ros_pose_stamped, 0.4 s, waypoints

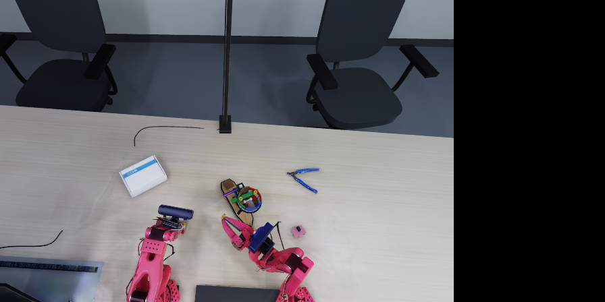R 166 24 119, 63 77 7, 78 -63 0, 5. L 163 176 94, 47 -4 -88, -21 -97 -7, 15. Camera -105 24 878, 57 0 -82, 4 -100 3
right_pose: {position: {x: 0.1660, y: 0.0245, z: 0.1193}, orientation: {x: -0.616, y: -0.291, z: -0.660, w: 0.316}}
right_gripper: {position: 0.0048}
left_pose: {position: {x: 0.1634, y: 0.1755, z: 0.0944}, orientation: {x: -0.964, y: 0.114, z: -0.240, w: 0.010}}
left_gripper: {position: 0.0149}

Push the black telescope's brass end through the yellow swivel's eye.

right_pose: {position: {x: 0.1669, y: 0.0254, z: 0.1158}, orientation: {x: -0.616, y: -0.291, z: -0.661, w: 0.316}}
right_gripper: {position: 0.0000}
left_pose: {position: {x: 0.1636, y: 0.1753, z: 0.0946}, orientation: {x: -0.964, y: 0.114, z: -0.240, w: 0.010}}
left_gripper: {position: 0.0141}
